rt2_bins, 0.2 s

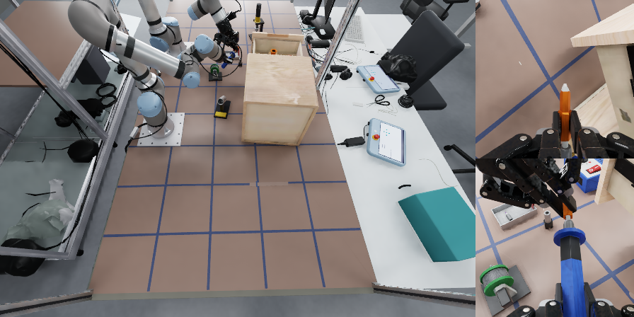R 397 -39 224, 33 61 -72, 87 -49 -1, 23. L 451 65 234, 49 -22 -84, 72 -44 53, 13. Camera 424 -1124 996, 2 48 -88, 100 -2 2

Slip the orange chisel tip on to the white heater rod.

0 128 128 128 128 128 128 254 128 128 128 128 128 128 255
